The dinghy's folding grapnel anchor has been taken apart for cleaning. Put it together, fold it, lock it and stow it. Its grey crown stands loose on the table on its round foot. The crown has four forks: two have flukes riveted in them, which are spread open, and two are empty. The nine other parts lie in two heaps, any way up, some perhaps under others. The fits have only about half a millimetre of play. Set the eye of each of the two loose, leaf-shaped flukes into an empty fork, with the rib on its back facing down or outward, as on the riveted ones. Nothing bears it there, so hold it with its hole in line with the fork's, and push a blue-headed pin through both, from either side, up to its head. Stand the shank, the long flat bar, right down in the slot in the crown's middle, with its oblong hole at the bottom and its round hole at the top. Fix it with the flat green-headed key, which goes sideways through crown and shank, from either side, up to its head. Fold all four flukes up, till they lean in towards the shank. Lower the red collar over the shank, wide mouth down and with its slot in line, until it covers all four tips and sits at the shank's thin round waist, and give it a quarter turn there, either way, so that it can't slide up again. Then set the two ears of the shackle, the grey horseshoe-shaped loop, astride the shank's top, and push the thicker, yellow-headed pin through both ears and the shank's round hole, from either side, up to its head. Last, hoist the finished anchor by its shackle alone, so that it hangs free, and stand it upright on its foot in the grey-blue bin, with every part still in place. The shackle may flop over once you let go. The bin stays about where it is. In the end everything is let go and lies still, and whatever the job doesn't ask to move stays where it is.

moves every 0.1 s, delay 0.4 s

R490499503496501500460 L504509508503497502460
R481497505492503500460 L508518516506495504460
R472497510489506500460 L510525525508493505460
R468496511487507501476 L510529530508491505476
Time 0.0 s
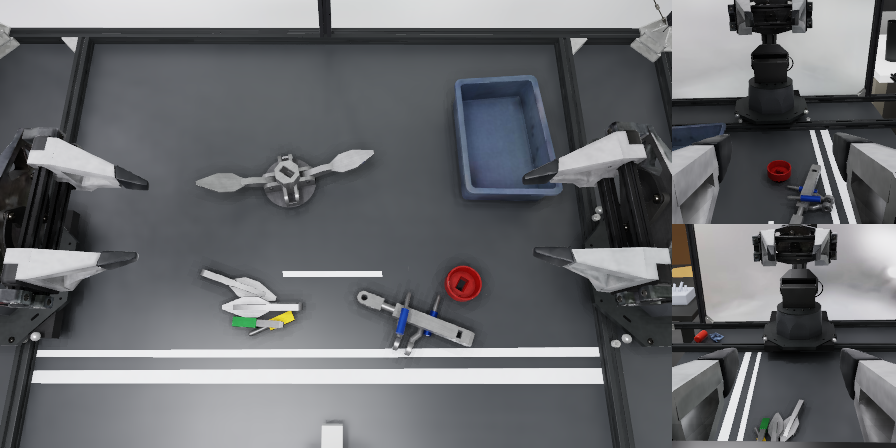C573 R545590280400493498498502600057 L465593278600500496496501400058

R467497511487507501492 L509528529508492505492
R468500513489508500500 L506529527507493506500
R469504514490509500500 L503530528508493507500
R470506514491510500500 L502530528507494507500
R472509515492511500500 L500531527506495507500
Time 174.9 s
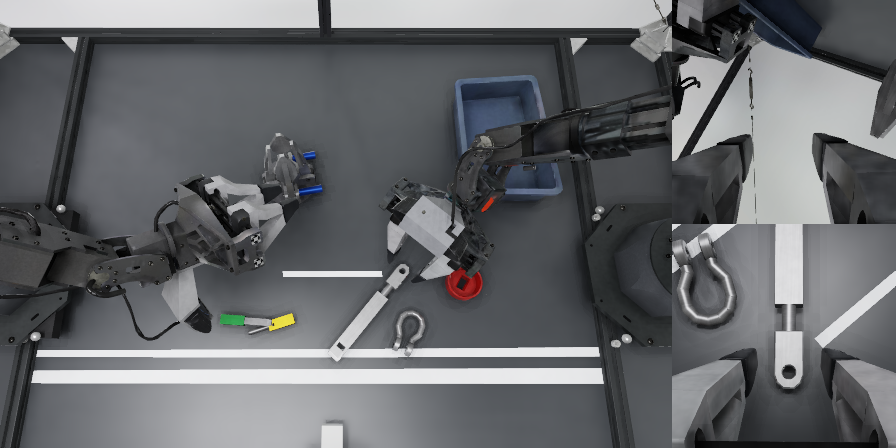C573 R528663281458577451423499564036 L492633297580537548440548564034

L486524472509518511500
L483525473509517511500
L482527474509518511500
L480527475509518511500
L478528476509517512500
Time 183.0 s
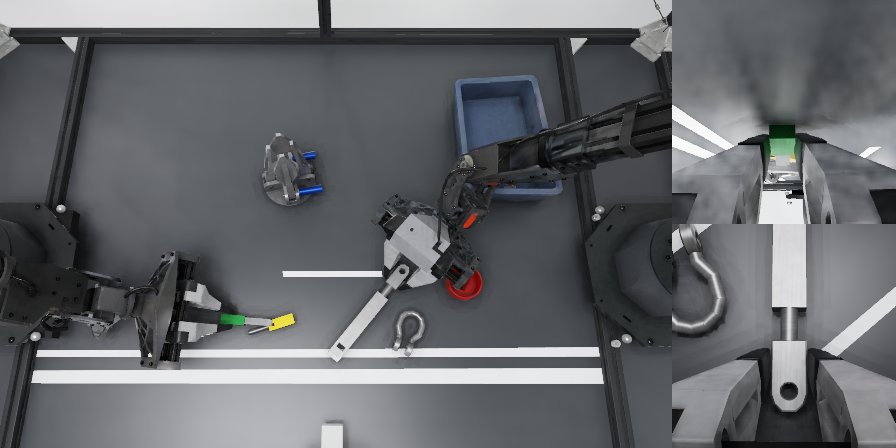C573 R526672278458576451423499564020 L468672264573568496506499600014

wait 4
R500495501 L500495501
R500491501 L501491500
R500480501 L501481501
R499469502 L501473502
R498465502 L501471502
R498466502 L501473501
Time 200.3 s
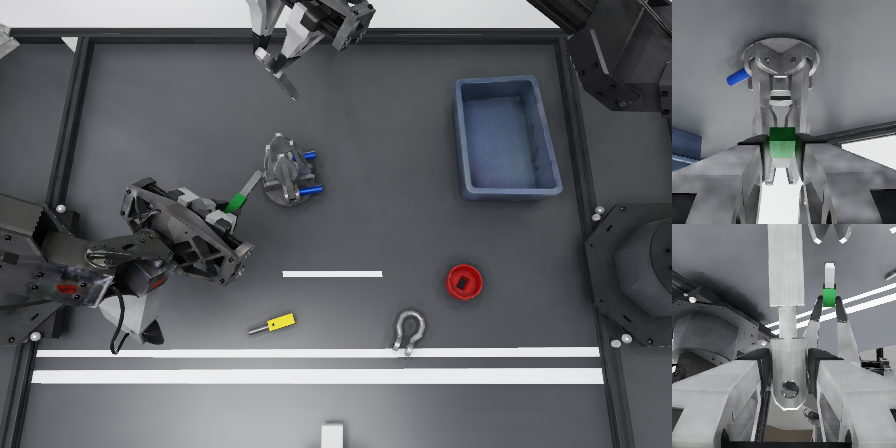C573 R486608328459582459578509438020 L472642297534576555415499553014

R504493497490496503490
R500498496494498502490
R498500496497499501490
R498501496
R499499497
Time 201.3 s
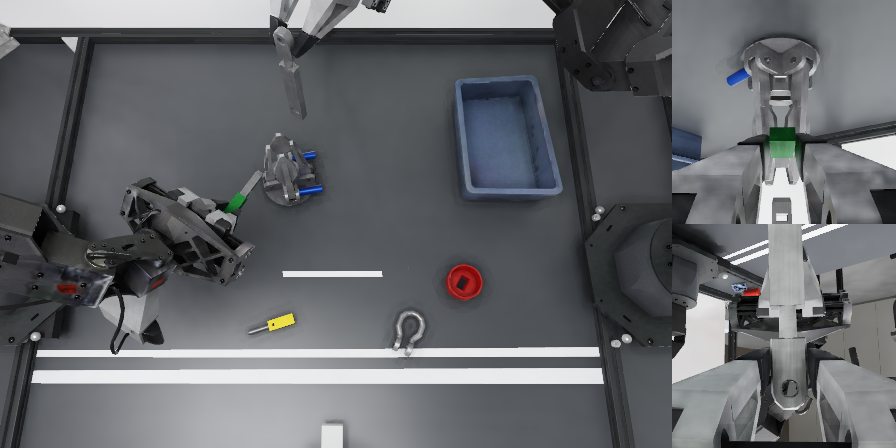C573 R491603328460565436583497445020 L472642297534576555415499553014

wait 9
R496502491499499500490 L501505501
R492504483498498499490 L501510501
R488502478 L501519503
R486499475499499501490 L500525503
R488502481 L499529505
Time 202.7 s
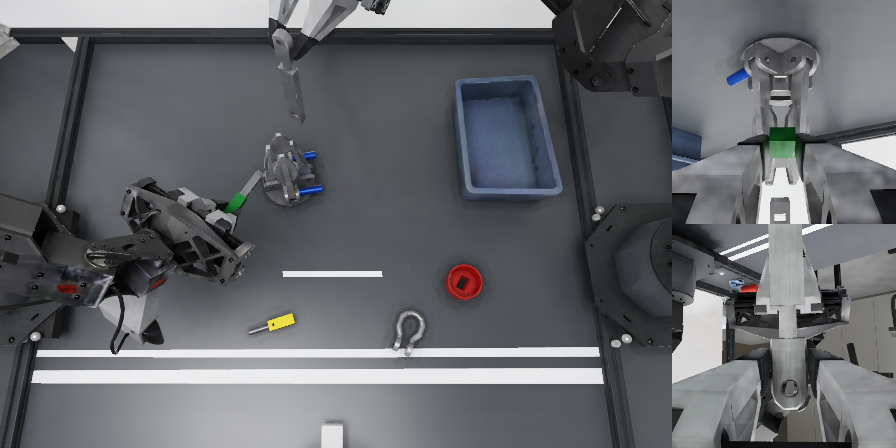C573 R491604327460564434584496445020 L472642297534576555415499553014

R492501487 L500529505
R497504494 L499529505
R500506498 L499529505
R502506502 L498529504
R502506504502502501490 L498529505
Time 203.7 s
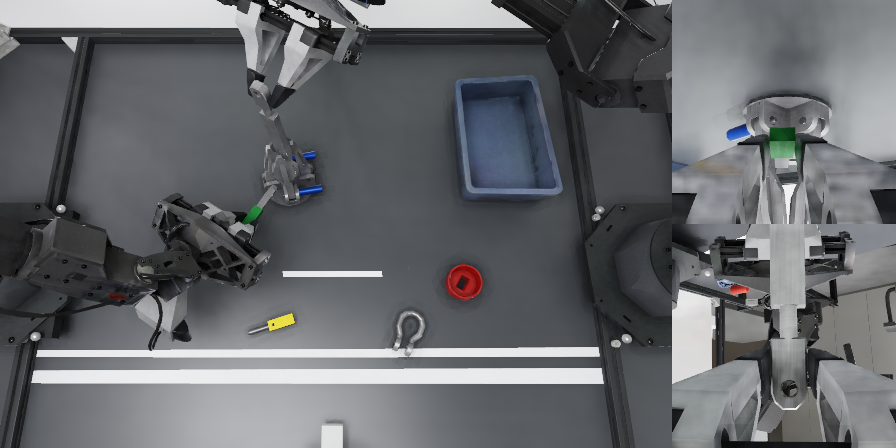C573 R485610317461562432585495447020 L475660298535576555415501553014

R502507507 L495506503
R503507506 L495505502
R503507505 L495505502
R503505505 L496504502
R502502506 L497503501
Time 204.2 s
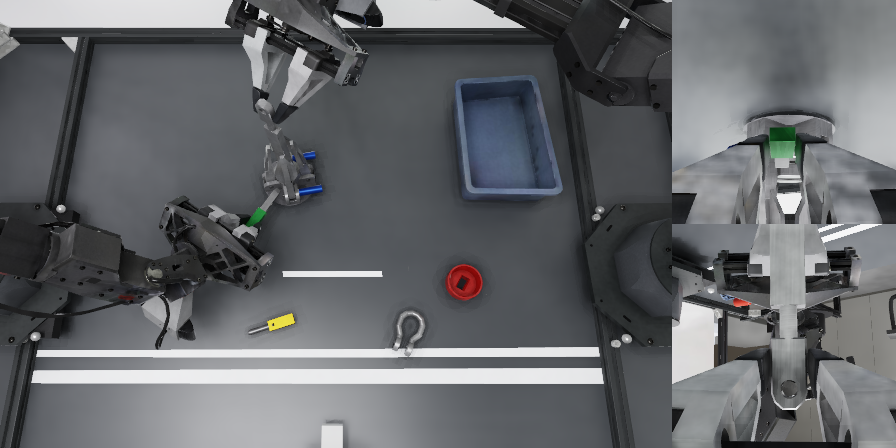C573 R485620317460562433584496446020 L475663299535576555416500554014

R502501506
R502502506
R503504506
R503504506
R503500506
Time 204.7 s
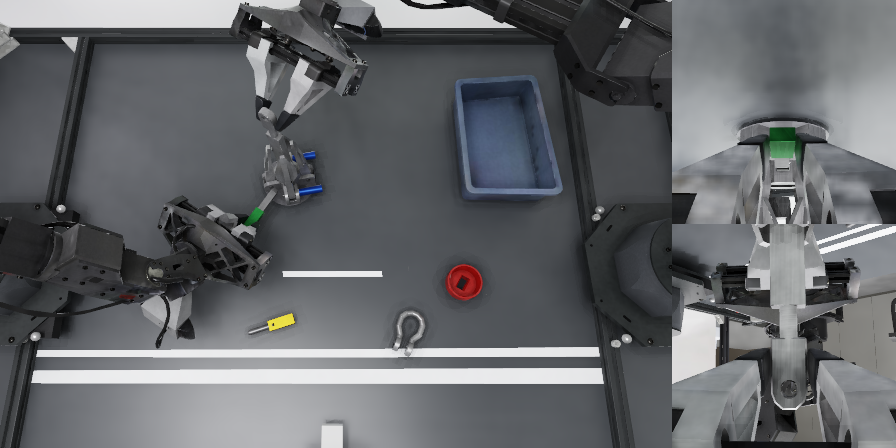C573 R485623317460562433584496446020 L474665299534576555415499553014

R503497506
R503497506
R503497506
R502497506
R502498506
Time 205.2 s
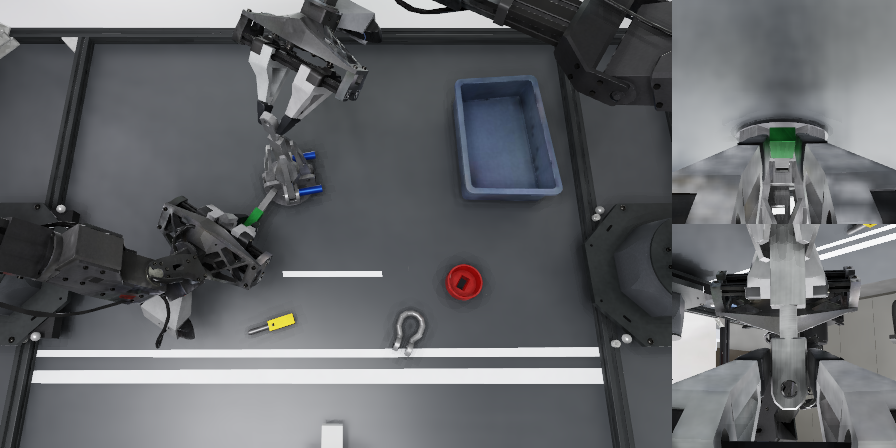C573 R485626317459562433584497446020 L474665299534576555415499553014

R502497505
R502497505
R501497502
R501498500
R500498498
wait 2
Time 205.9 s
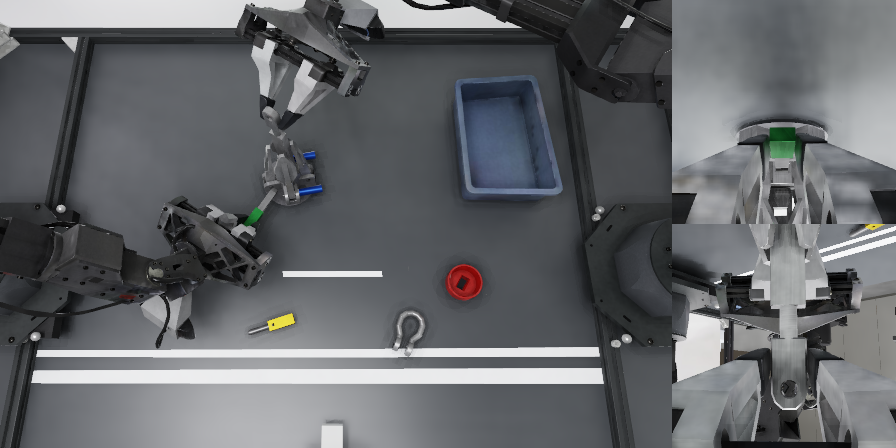C573 R485625319458563434583497445020 L474665299534576555415499553014

R499501498
hold
hold
hold
R499500498
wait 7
R499500500
R499501499
R499502499
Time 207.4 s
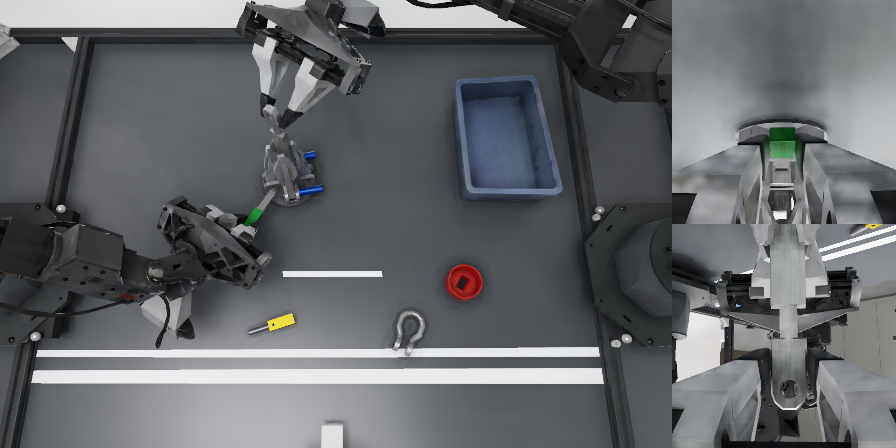C573 R485625319458563434584498445020 L474665299534576556415499553014

R499501498
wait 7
R500502500 L501499501
R499501499 L501500503
R499503499 L502499503
R500504499 L504499504
R500506499 L503499504
R500506500 L504499502
R500507500 L504498501
R500511501 L504498501
R500500500500500500490 L500500500
R500500500
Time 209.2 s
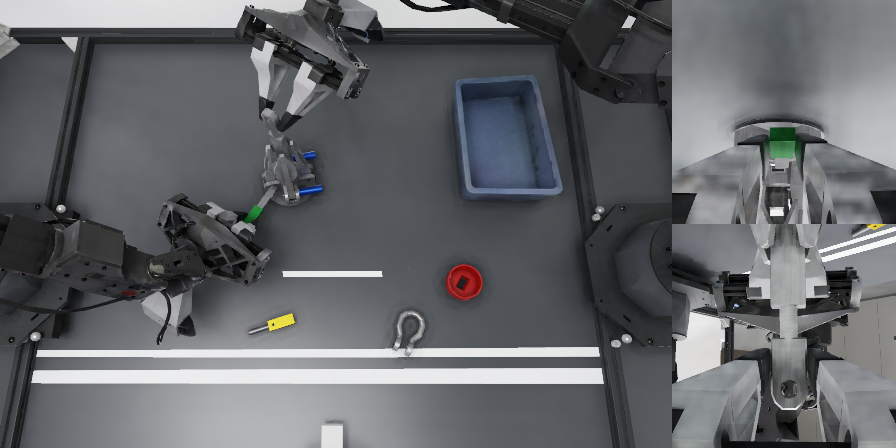C573 R485626318458562434583498445020 L474665300533576556415499552014

hold
hold
hold
R500501500
R500499502 L498501500
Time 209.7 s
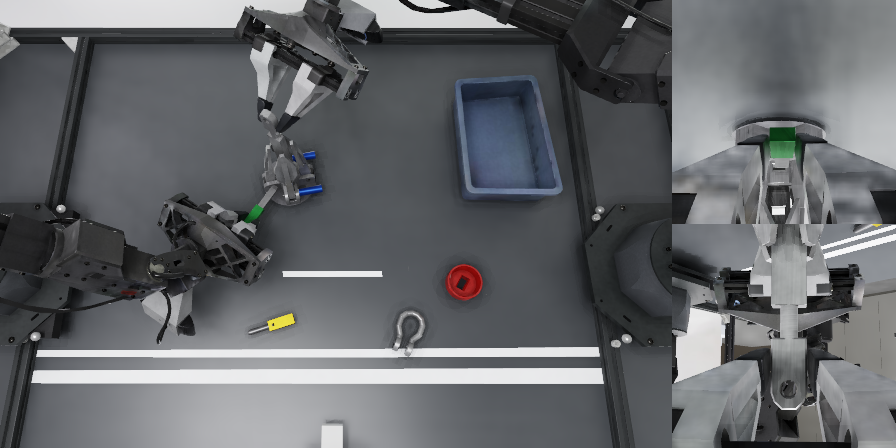C573 R485626318457561434583498445020 L474665301534576556415499553014

R502497502499500502490
R504493503498500504490 L498501500
R504493503498500504490
R503493504499501503490
R502493505
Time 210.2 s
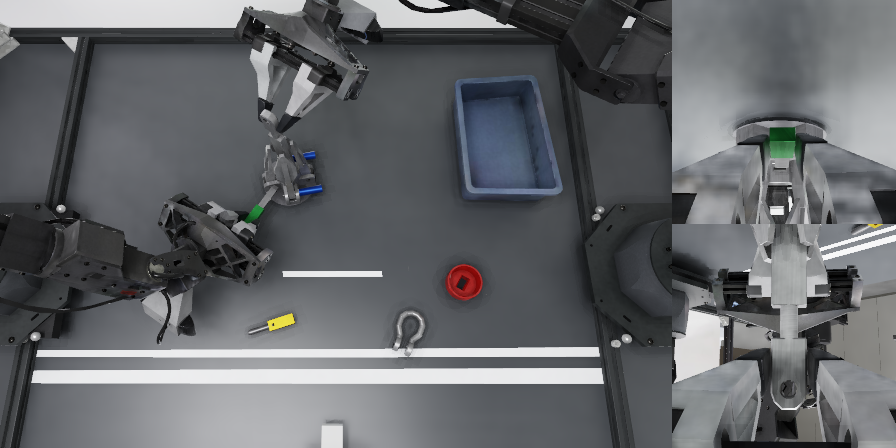C573 R485626318458562434584498445020 L474665301534576556415499553014

R502493504
R502494504
R502494504
R501495504
R501497502
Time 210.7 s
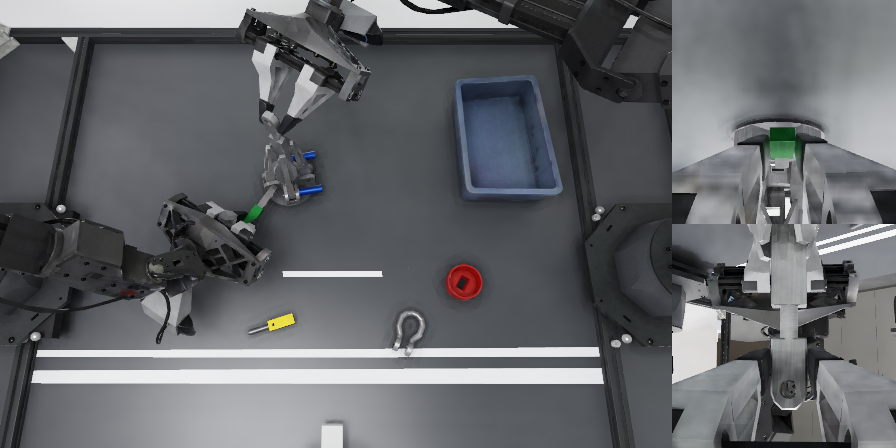C573 R485626317457560432584499446020 L474665301534576556415499553014

R500501500
R500504500
R500502499
hold
hold
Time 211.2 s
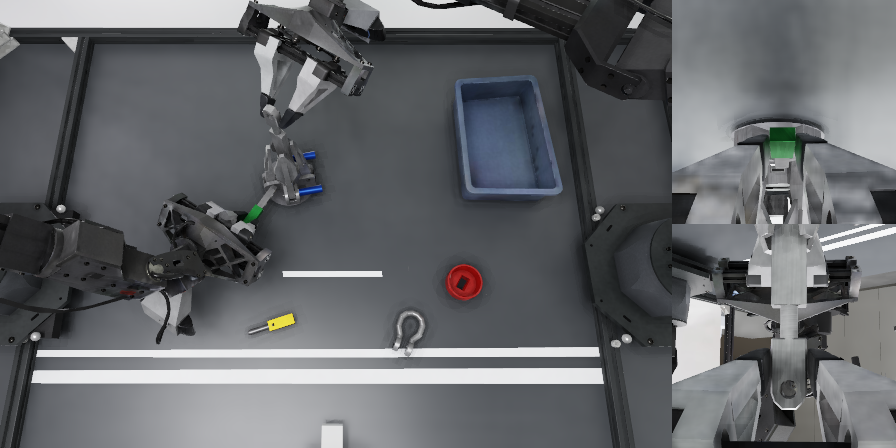C573 R486624318456559433584500445020 L474665301534576556415499553014

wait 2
R500501500 L502500500
R500502501 L504499500
R500505502 L503500500
R500505501 L504500500
R500506500 L504500500
R500508500 L504500499
R499509500 L504500500
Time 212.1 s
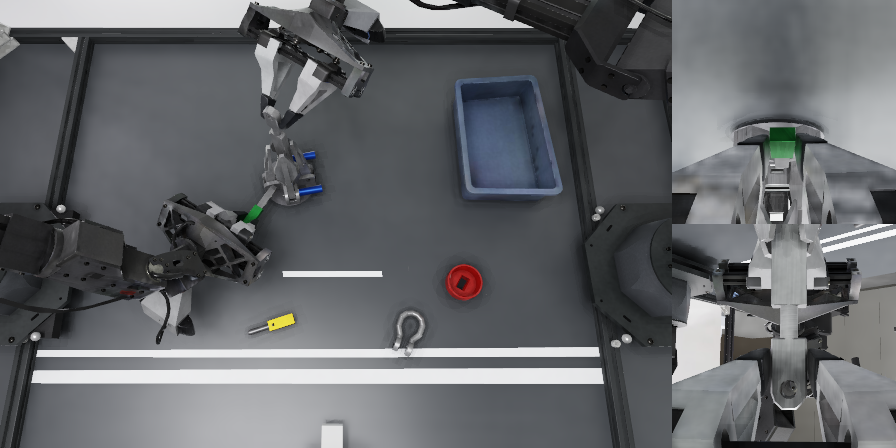C573 R485625318456559433584500445020 L474665301533576556415499553014

R499511500 L503500500
R500515500 L504500500
R500500500500500500490 L500500500
L500500500
hold
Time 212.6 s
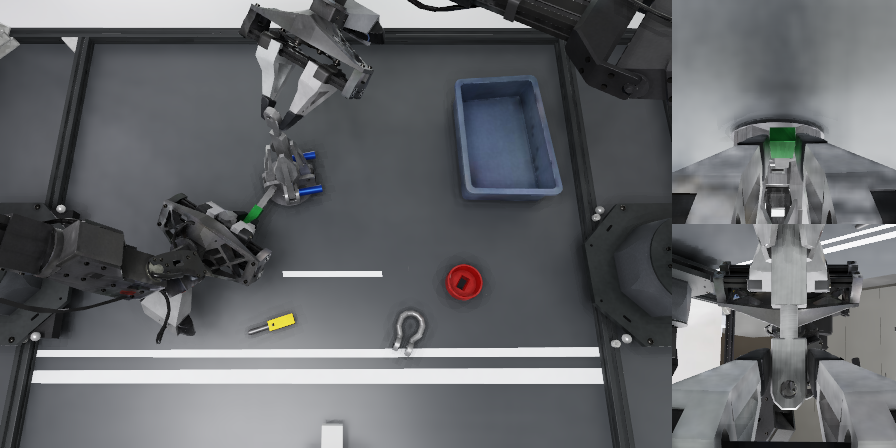C573 R485626319455559433583501445020 L474665301534576556415499553014

hold
R500500501
R500500500
R500497502499500500490
R500494502498500500490
R499496501
R499498501
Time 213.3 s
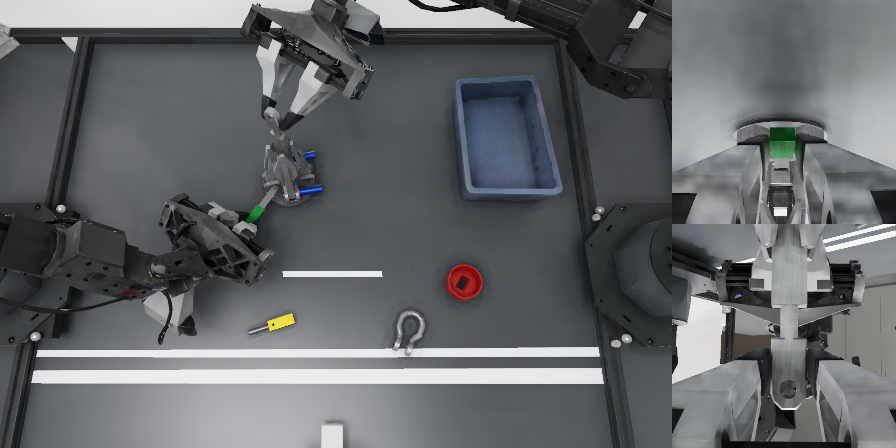C573 R486626319455559433583501445020 L474665300534576555415499553014

hold
hold
R499502500
R498502501
R499503501
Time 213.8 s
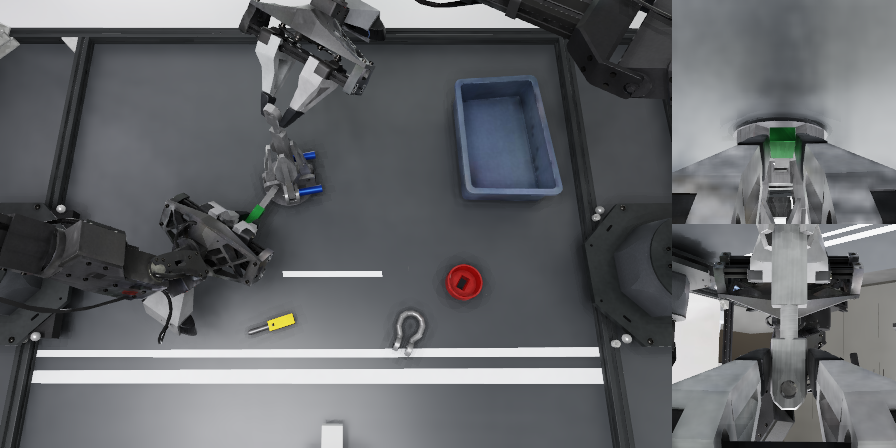C573 R486624318455558432584501445020 L474665301534576556415499553014

R499502501
R500505500
R500507500
R500506500
R500506500
R501504499
R501503499
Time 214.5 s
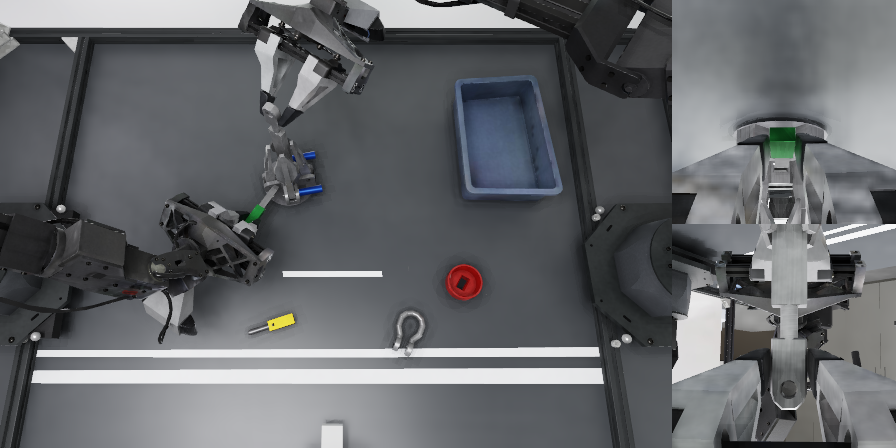C573 R485624319455558432584501445020 L474665301534576556415499553014

R501504499
hold
hold
hold
hold
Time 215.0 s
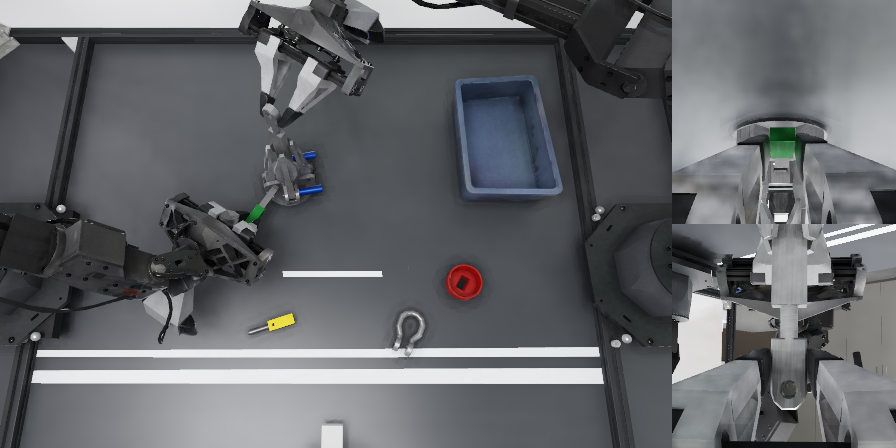C573 R485625319455558432583500445020 L474665301534576556415499553014

hold
R501501499
R501502500
R501503499
R500502500
R500503500
R500505499
R500500500500500500490
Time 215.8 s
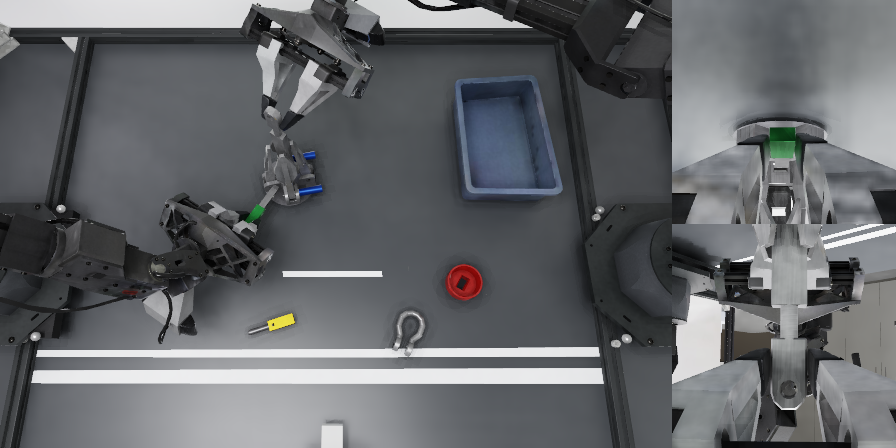C573 R486626319455557432583500445020 L474665301534576556415499553014

hold
hold
hold
R500499501
R500498500
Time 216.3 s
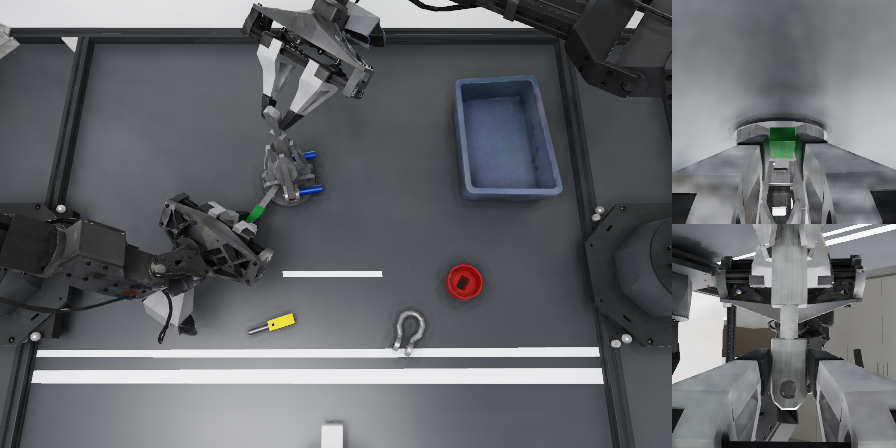C573 R485626319454556431583500445020 L474665301534576556415499553014

R500495500502499500490
R499492499502498500490
R499493499
R499495498
R498496498
R498497497
R498497497
R498497497
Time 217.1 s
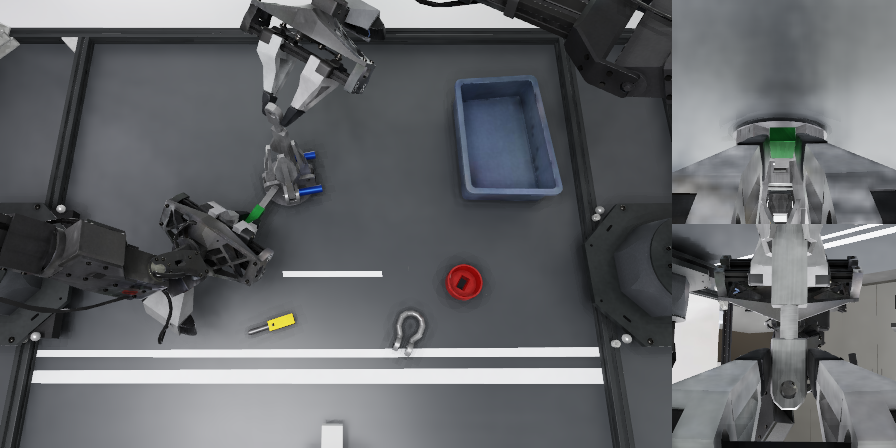C573 R486624319456558432584501446020 L474665301534576556415499553014

R498497497
R499498498
R499500498
R499503500
R500502500
R500502499
R500503500
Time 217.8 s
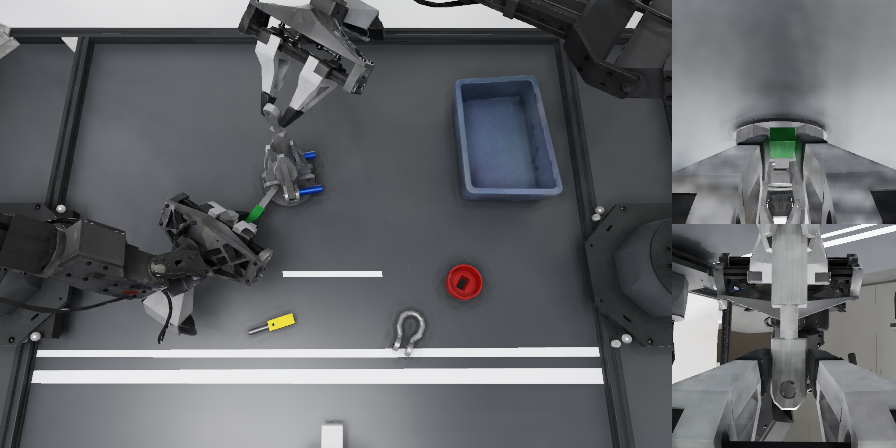C573 R486624319456558432584501446020 L474665301534576556415499553014

R500502499
R501503500
R500502500
R500502499
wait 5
R500501501
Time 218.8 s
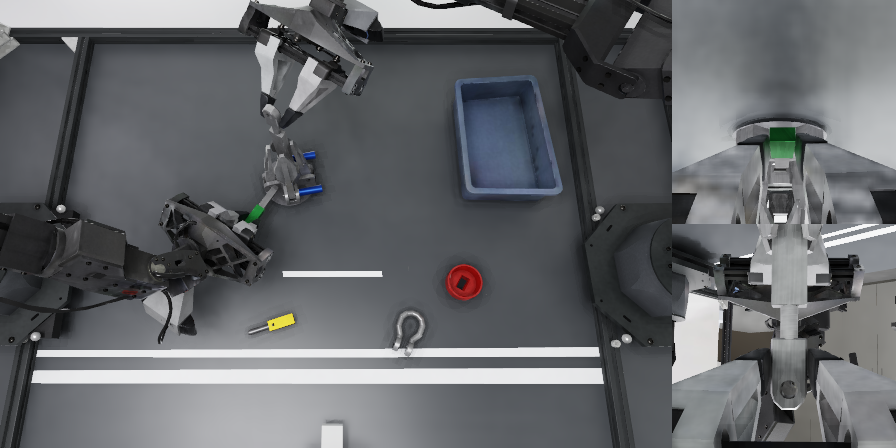C573 R485625319455558432584501446020 L474665301534576556415499553014

R500503502
R499504501
R500505501
R500505501
R500505501
R501508501
R500500500
R500500500500500500490
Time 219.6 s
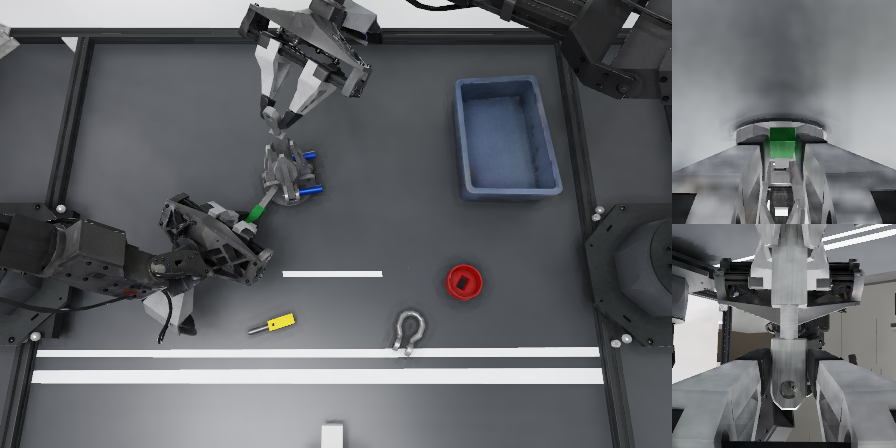C573 R485626319455558431584501446020 L474665301534576556415499553014

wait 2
R500501500
R500500500
R500497501
R500494501500500498490
R500495501
R500494501
R499496500
R499495500
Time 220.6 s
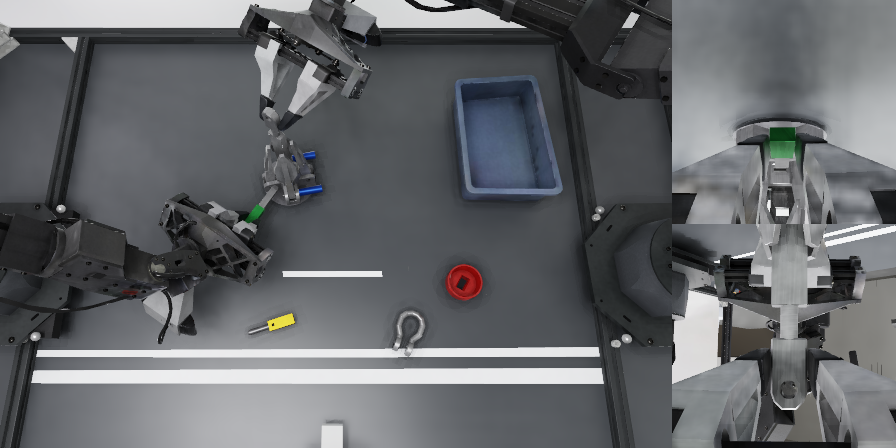C573 R485626318455557431584501446020 L474665301534576556415499553014

R499494500
R499496500
R499496500
R499497500
R500501500
R500503499
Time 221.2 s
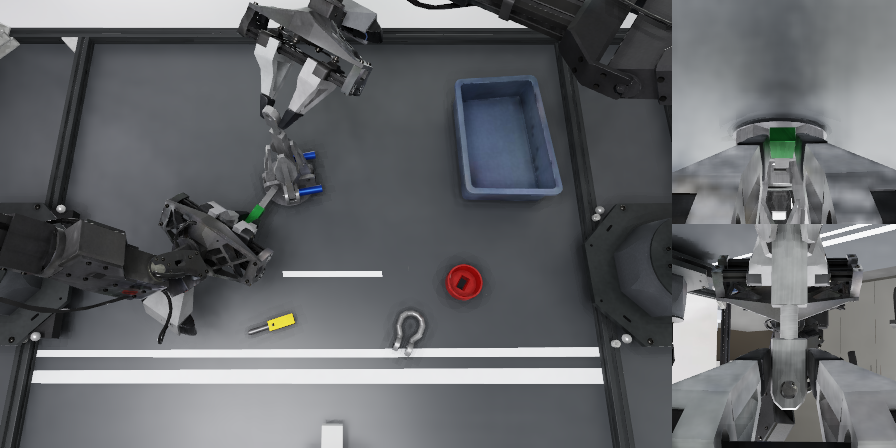C573 R485625319456557431584500446020 L474665301534576556415499553014

R500503499
R501503499
R501503499
R501503499
R501503499
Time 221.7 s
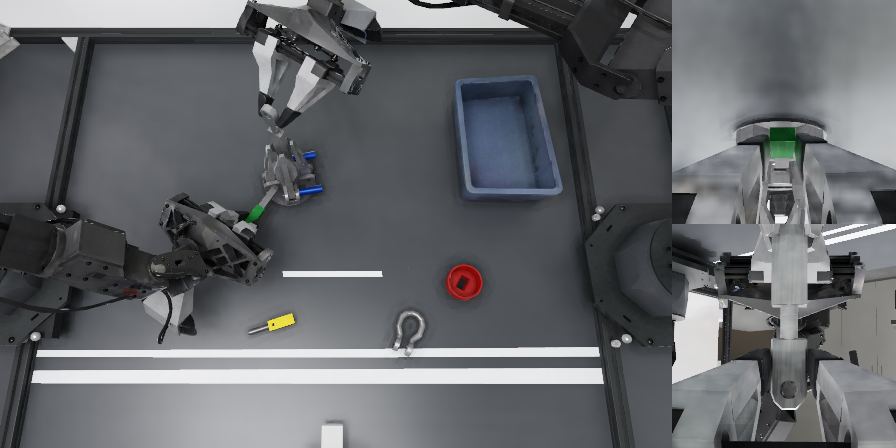C573 R485624319456557431584500446020 L474665301534576556415499553014

R501503500
R501502500
R501502500
hold
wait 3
R501501500
